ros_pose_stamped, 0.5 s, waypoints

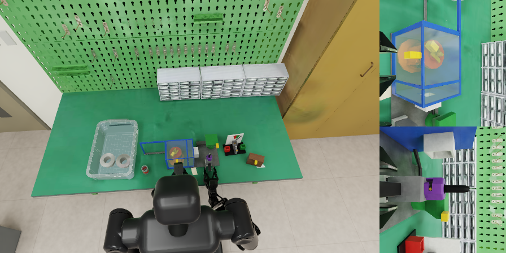R 415 -199 41, 100 -2 -8, -2 -100 0, 45. L 355 -7 200, 78 -1 -62, 0 -100 1, 30. Camera -109 -39 1425, 53 -3 -85, -8 -100 -1
right_pose: {position: {x: 0.4153, y: -0.1990, z: 0.0412}, orientation: {x: 0.734, y: -0.006, z: 0.679, w: 0.005}}
right_gripper: {position: 0.0454}
left_pose: {position: {x: 0.3550, y: -0.0069, z: 0.2000}, orientation: {x: 0.900, y: 0.000, z: 0.436, w: 0.003}}
left_gripper: {position: 0.0300}

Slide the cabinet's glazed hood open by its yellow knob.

right_pose: {position: {x: 0.3622, y: -0.1990, z: 0.0450}, orientation: {x: 0.735, y: -0.006, z: 0.678, w: 0.005}}
right_gripper: {position: 0.0460}
left_pose: {position: {x: 0.4110, y: 0.0106, z: 0.1625}, orientation: {x: 0.898, y: -0.004, z: 0.440, w: 0.000}}
left_gripper: {position: 0.0298}
